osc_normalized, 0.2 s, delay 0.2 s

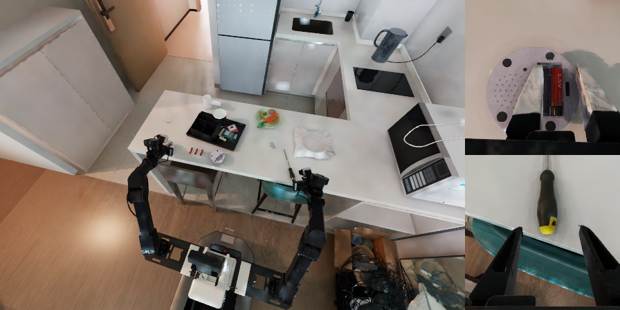R 538 -317 75, 70 30 -64, 39 -92 -1, 55. L 561 489 51, 85 3 -53, -2 -100 -9, 31. Camera 26 -81 1023, 51 14 -85, 28 -96 0

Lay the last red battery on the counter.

[-0.001, 0.003, 0.005, 0.000, 0.000, 0.000, -0.09, -0.002, -0.001, -0.002, -0.001, 0.003, 0.000, 0.95]
